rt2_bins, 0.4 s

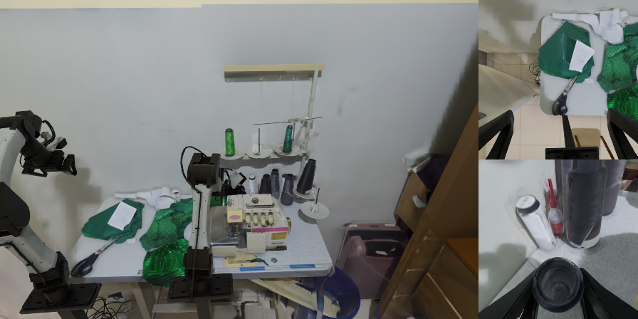R 484 -393 109, 53 -70 -49, -83 -54 -12, 40. L 273 265 396, 44 -1 -90, -1 -100 1, 98. Camera -509 -311 886, 86 -6 -51, -8 -100 -1

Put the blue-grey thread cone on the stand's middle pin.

0 107 112 175 122 134 157 168 128 128 128 128 128 128 0
